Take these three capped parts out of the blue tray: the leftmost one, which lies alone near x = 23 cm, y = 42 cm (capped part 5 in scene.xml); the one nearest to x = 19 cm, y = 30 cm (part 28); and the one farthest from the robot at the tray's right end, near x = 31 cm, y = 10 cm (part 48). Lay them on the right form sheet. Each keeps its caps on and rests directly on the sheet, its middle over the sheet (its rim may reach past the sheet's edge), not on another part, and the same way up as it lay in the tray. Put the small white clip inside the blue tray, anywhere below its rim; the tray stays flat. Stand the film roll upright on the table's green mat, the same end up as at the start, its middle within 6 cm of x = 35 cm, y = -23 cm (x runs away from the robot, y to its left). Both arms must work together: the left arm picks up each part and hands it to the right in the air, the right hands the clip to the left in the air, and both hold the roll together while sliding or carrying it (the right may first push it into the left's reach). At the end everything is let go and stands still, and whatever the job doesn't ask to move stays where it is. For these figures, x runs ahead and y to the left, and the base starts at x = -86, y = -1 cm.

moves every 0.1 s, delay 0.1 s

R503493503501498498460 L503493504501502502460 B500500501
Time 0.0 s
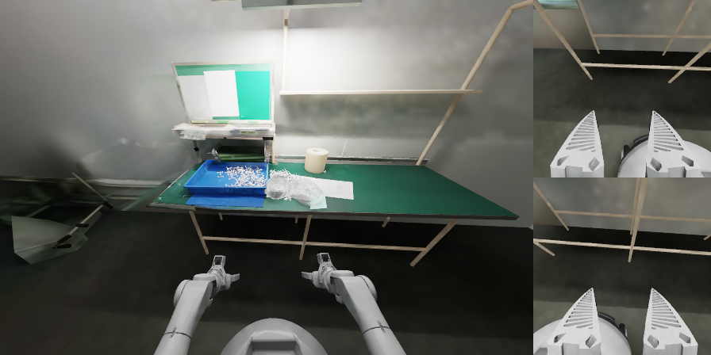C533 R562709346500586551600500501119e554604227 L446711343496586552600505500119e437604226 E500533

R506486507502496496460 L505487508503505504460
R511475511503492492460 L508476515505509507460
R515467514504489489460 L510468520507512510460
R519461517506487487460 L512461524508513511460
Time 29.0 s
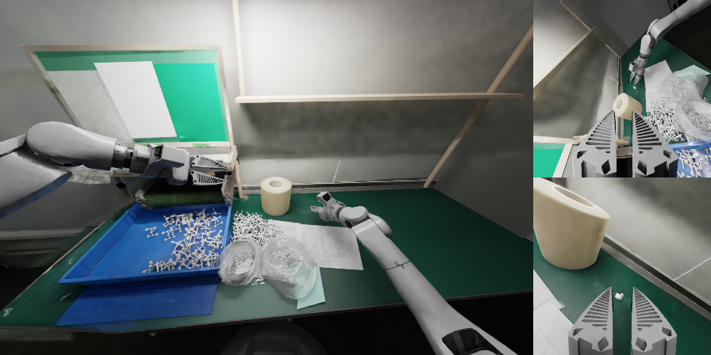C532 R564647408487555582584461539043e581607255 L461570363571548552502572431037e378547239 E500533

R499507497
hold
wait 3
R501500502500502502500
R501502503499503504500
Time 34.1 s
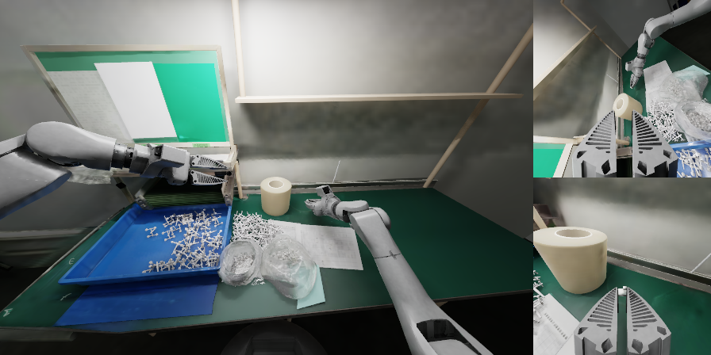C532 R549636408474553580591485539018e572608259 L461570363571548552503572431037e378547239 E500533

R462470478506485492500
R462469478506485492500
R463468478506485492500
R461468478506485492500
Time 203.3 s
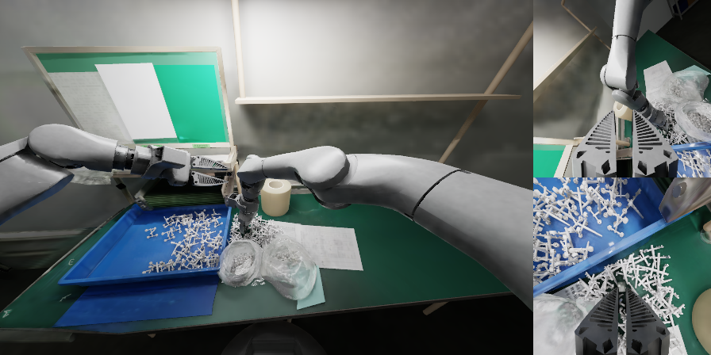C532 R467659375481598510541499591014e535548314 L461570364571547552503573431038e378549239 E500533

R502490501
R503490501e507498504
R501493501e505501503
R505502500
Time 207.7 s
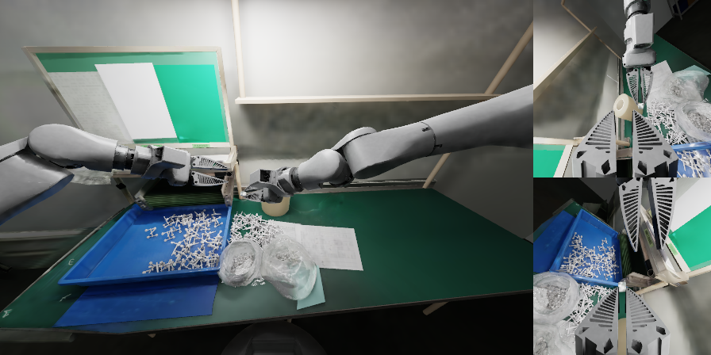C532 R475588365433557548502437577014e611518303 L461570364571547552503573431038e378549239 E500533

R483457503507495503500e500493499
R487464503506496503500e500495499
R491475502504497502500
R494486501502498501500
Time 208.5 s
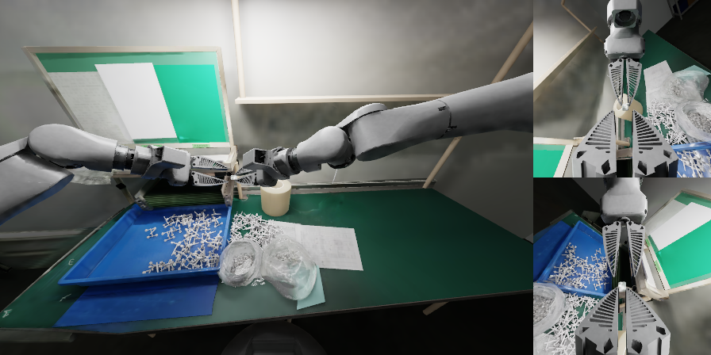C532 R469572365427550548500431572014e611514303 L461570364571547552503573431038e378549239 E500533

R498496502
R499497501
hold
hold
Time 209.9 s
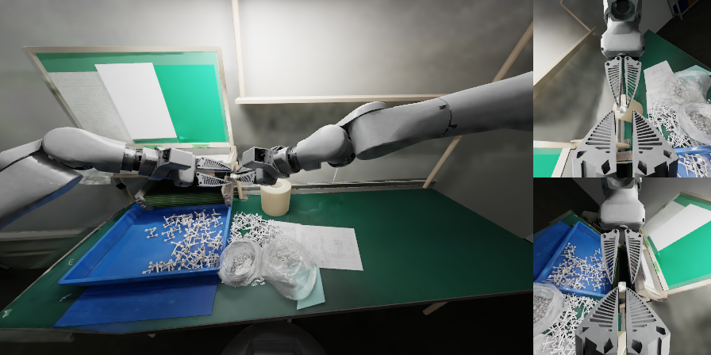C532 R469571366427549548500430572014e611514303 L464572365571547552503572431038e378548241 E500533

L503502503
L503502503
L502501503
L502501503e501506504
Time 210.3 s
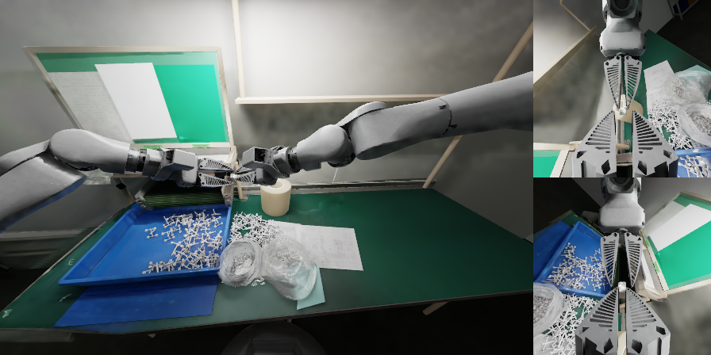C532 R469571366427549548500430572014e611514303 L465572366571547552503572431038e378548242 E500533

L501501503e501507504
L502500502
L502501502
L502502502
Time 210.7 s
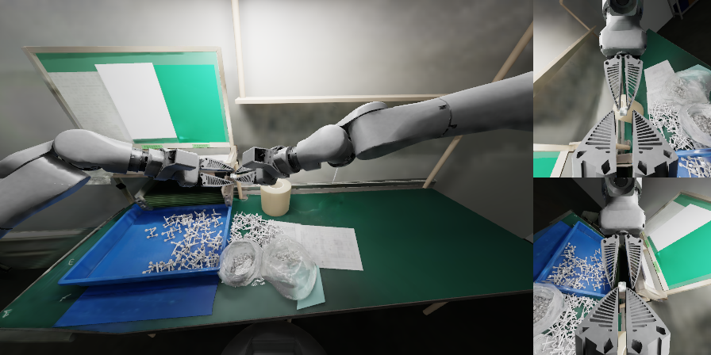C532 R469571366427549548500430572014e611514303 L466573367571547552503573431038e378549243 E500533

L502501502
L501501502
L501502503
L502502503
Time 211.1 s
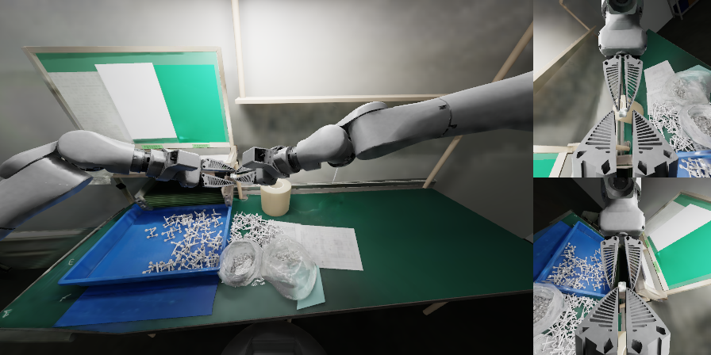C532 R469571366427549548500430572014e611514303 L467573367571547552503572431038e378549243 E500533

L501501503e501506504
L500500502e501507503
hold
hold
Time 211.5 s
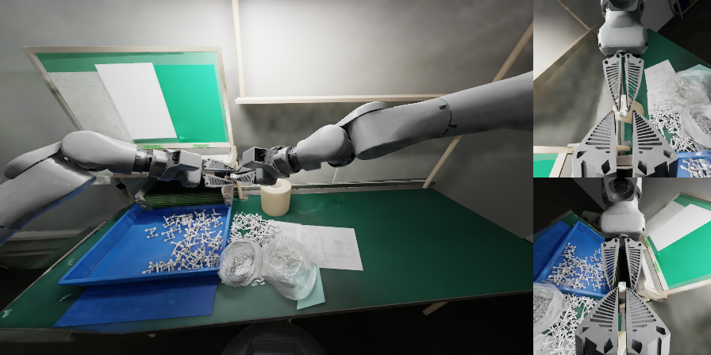C532 R469571366427549548500430572014e611514303 L467574368571547552503573431038e379550244 E500533

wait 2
L499502501
L498502501
L499501501500500500495
L500501501500500500495
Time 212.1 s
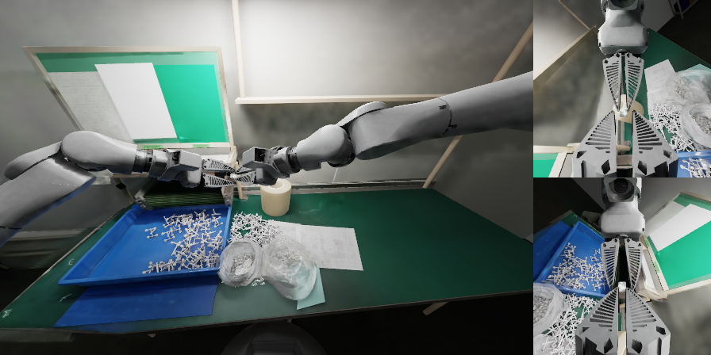C532 R469571366427549548500430572014e611514303 L467574368571547552503573431037e379550244 E500533

L500500501500500500495
L500500501500500500495
L500500501500500500495
L500500500500500500495
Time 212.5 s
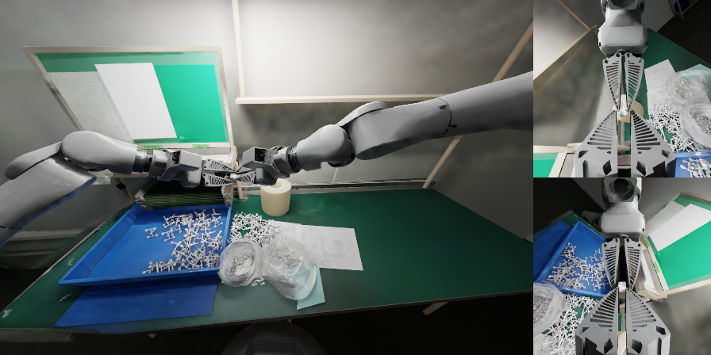C532 R469571366427549548500430572014e611514303 L467574368571547552503572431028e379550244 E500533

L500500500500500500495
L500500500500500500495
L500501500500500500495
L500501500500500500495
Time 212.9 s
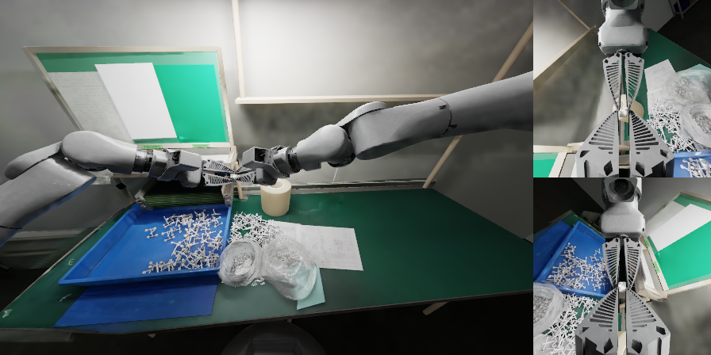C532 R469571366427549548500430572014e611514303 L467574368571547552503572431021e379550244 E500533

L500500500500500500495
L500500501500500500495
L500500501500500500495
L500500500500500500495
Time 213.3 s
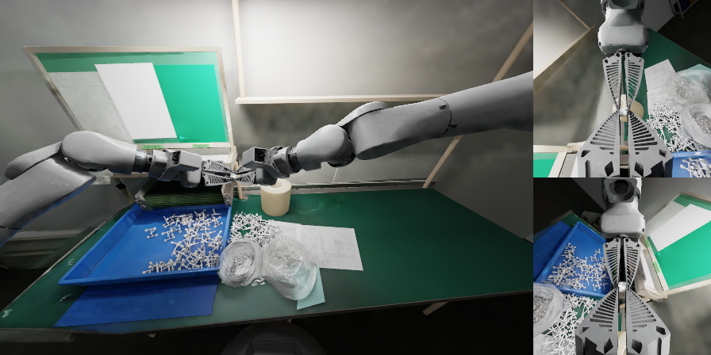C532 R469571365427549548500430572014e611514303 L467574368571547552503572431016e379550244 E500533

L500500500500500500495
L500500501500500500508
hold
hold
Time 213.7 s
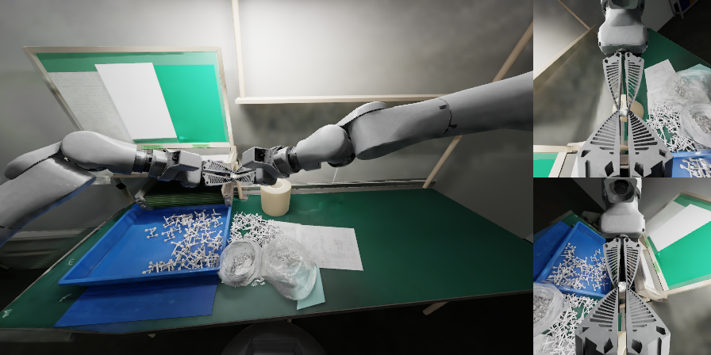C532 R469571365427549548500430572014e611514303 L467574368571547552503573431016e379550244 E500533

hold
R500501500500500500514
R500501500500500500511
R500501500500500500506
hold
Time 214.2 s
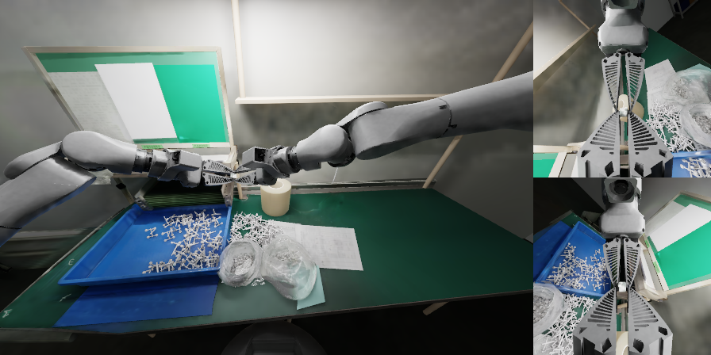C532 R469571365427549548500430572024e611514303 L467574368571547552503573431016e379550244 E500533

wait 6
R503497497500500500505
R507494495500500500505
R513488492500500499511
R517486490500500499509
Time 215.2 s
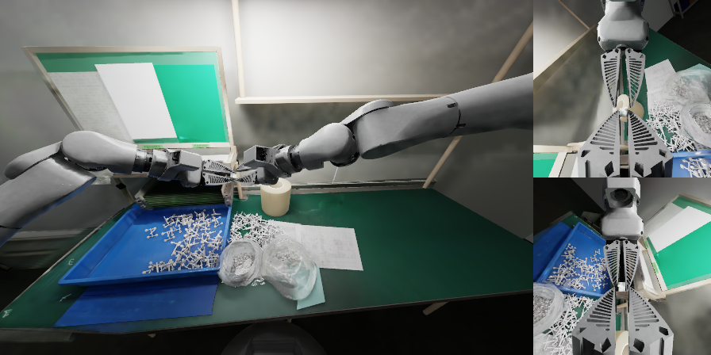C532 R470569364427549548500430571030e613513301 L467574368571547552503573431016e379550244 E500533

R515486491500500500510
R512490493500500500506
R507495497
R503498500
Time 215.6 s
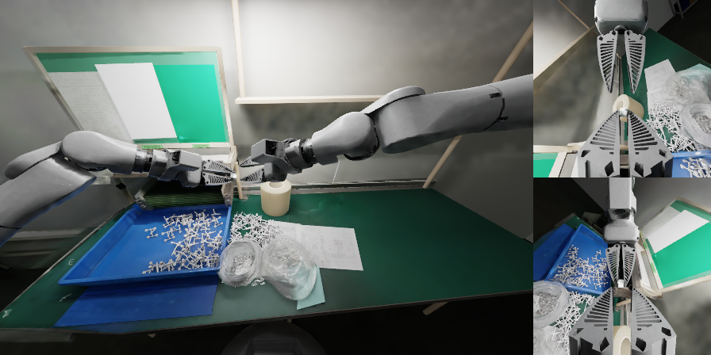C532 R475564361427549548500430571040e618512296 L467574368571547552503573431016e379550244 E500533

hold
hold
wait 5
L492502507498496497500e500503498
L467508525494486489500e501511491
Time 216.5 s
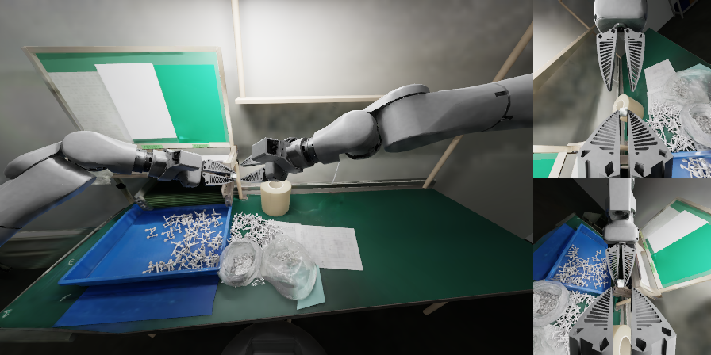C532 R476564361427549548499430571040e618512295 L467574368571547553503572431016e379551244 E500533

L426525545488470479500e503520480
L379556550481456473500e505525468
L414551526485471483500e504517477
L390576509483466483500e505516471
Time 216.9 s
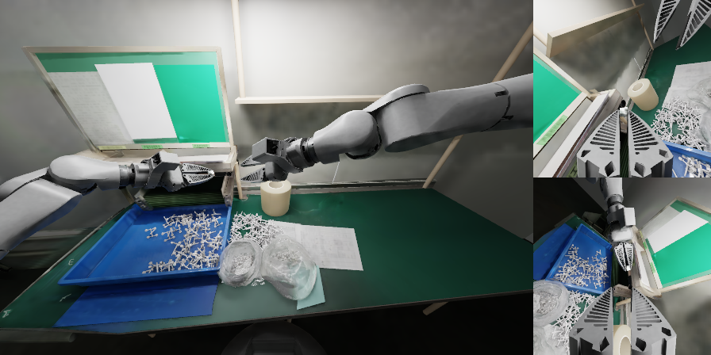C532 R476564361427549548499430571040e618512295 L436583383557538573549556433016e380557236 E500533

L337608488478451480500e508517458
L378595480480464486500e506512468
L384603446479465489500e507508467
L422563461487476493500e505504477
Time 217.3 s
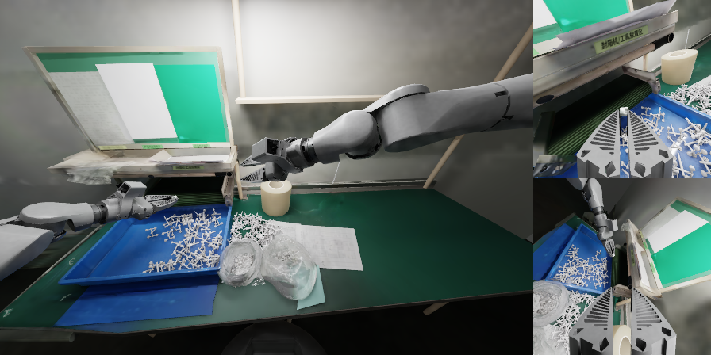C532 R476564361427549548499430571040e618512295 L386615379524548585587528460016e382562224 E500533

L402591427482470493500e507503470
L398588411482468494500e507500468
L432568429485478495500e506500478
L469537456491489497500e503500488
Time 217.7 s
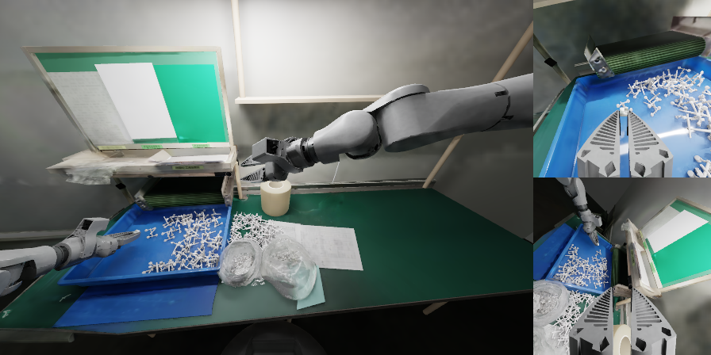C532 R476564361427549548499430571040e618512295 L349645352496564577599514493016e385563214 E500533

L486514480497495499500e502500494
L493510488498497499500
L499503497
L499501498
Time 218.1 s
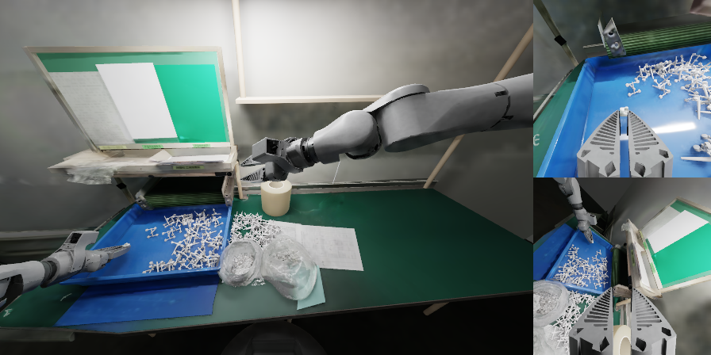C532 R476564361427549548499430571040e618512295 L344652345492568573599512499016e386563212 E500533

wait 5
L500502500499498499500
L500503500498496498500
L500505501497492497500
L501507501496489496500
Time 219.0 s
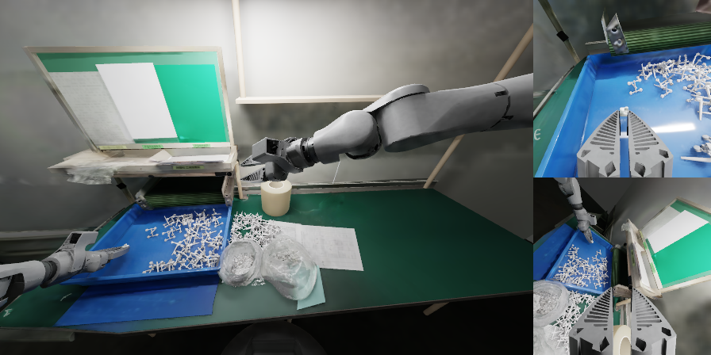C532 R476564361427549548499430571040e618512295 L343653344490570571599510504016e386563212 E500533

L502509501495487495500
L502508502495486495500
L502507502496488496500
L502505503497490496500
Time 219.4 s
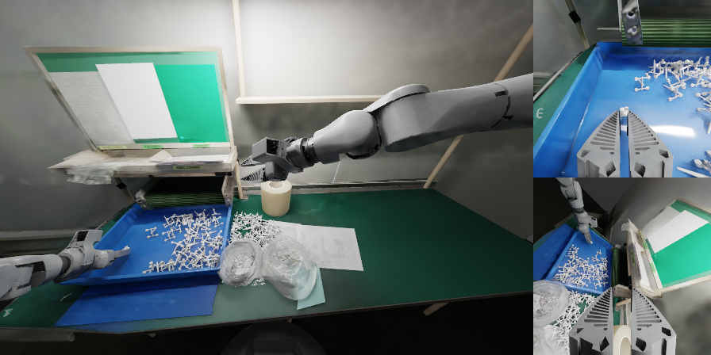C532 R476564361427549548499430571040e618512295 L343656343482575564598505521016e387568216 E500533

L501507503498494497500
L502509503499497498500
L500507501499498499518
L500503500500499500518
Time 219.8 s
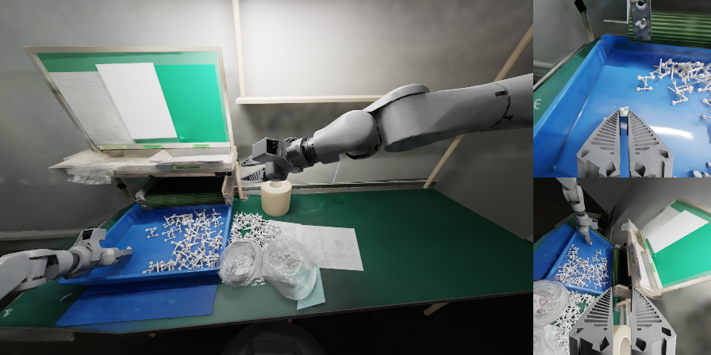C532 R476564361427549548499430571040e618512295 L344659344480577561596502528018e388572219 E500533

L500500500500500500512
hold
hold
hold
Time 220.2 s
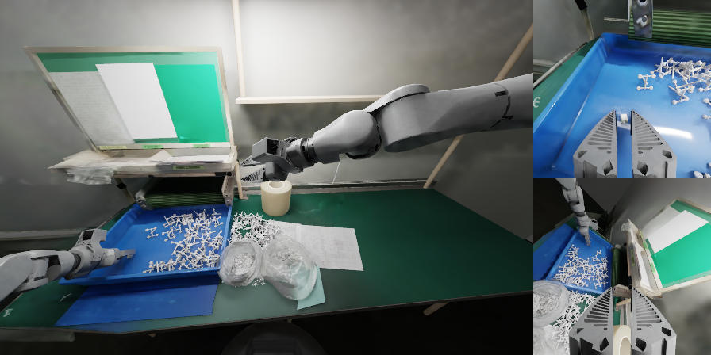C532 R476564361427549548499430571040e618512295 L344660344480577560596502529032e388573219 E500533

hold
L501491502
L502483503
L511475515500500500514
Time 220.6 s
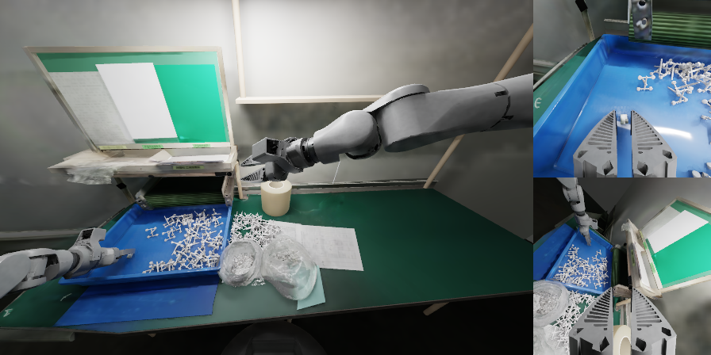C532 R476564361427549548499430571040e618512295 L344657344480577560596502529032e388572220 E500533

L520471527500500500514
L525467536500500500521e494497527
L524466538501500501515e493494530
L514472529501501502514
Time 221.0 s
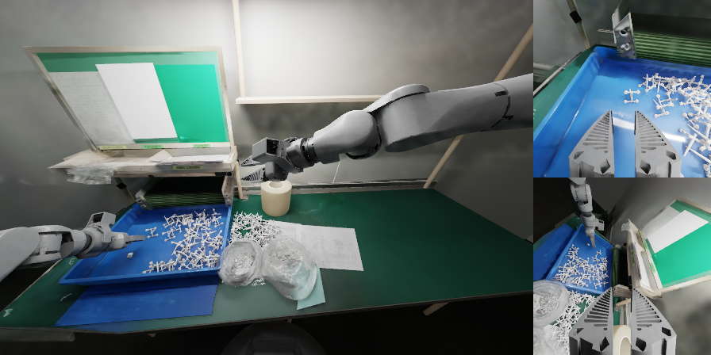C532 R476564361427549548499430571040e618512295 L352647354480578560596502529053e387573226 E500533

L512480521500501501508
L506490511500500500505
L502495505e497495503
Le497494499
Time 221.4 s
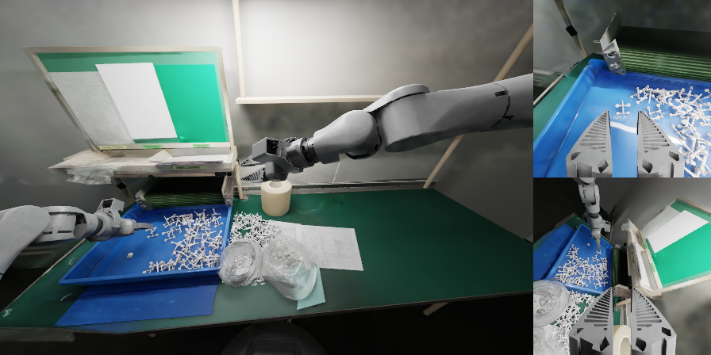C532 R476564361427549548499430571040e618512295 L356640361480577560596502529063e386572233 E500533

L498501499
hold
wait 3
L499505504500499500500
L498509507501498500500
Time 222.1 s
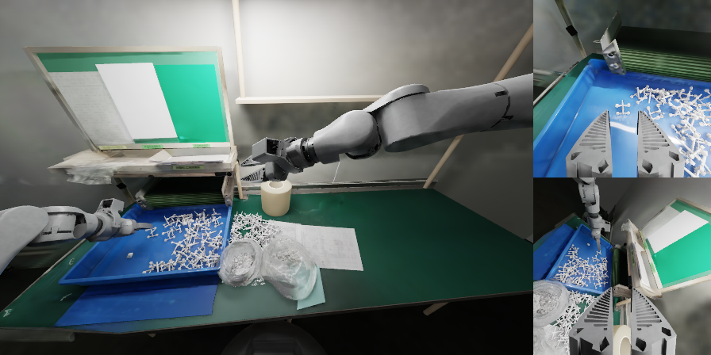C532 R476564361427549548499430571040e618512295 L356641361480577560596502529063e385571233 E500533

L497510510502497500500
L496511510501497501500e497493504
L497507507e494487502
L493504506501497501500
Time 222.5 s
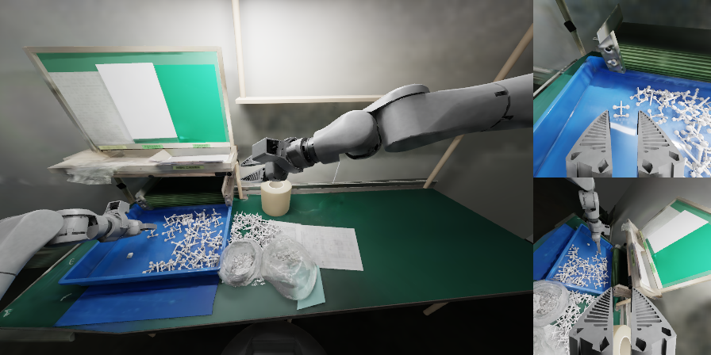C532 R476564361427549548499430571040e618512295 L355645365478576561595502532063e385571235 E500533

L496509507501497501500
L499507506e498496503
L497506507501498500500e497494504
L494508508501498501500
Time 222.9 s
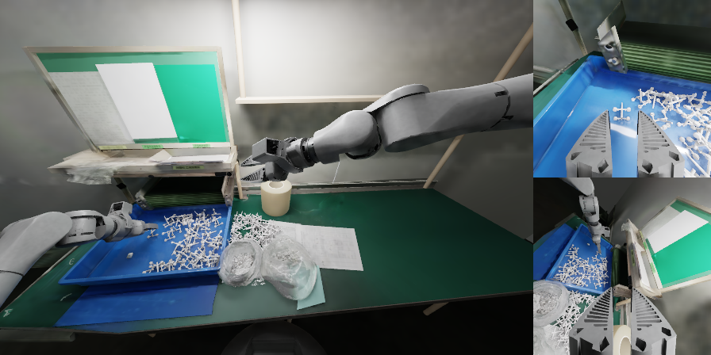C532 R476564361427549548499430571040e618512295 L354649367475576561594503535063e384570236 E500533

L497506506
L496504507
L497508508501499500500
L497508510501499500496
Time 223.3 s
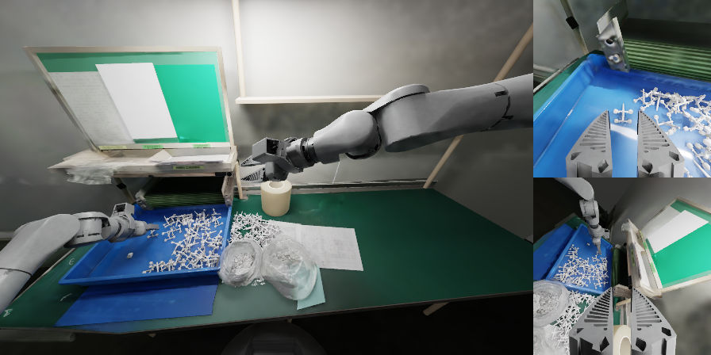C532 R476564361427549548499430571040e618512295 L353652369474575560593503536063e384570238 E500533

L497507510
L498504507500500499492
L498500504500500500492
L499497502500500500492
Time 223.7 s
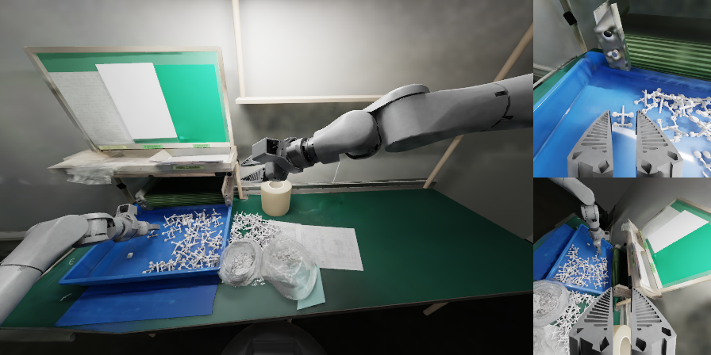C532 R476564361427549548499430571040e618512295 L352655371474575560593502537055e385570241 E500533

L500499500500500500492
L500499500500500500492
L499499500500500500492
L500500500500500500492
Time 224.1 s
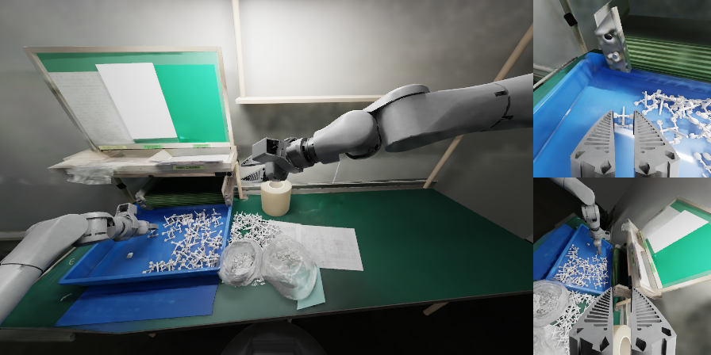C532 R476564361427549548499430571040e618512295 L352654372474575561593502537044e385570241 E500533

L500500500500500500495
L500500500500500500495
L500491500500500500506
L500482500
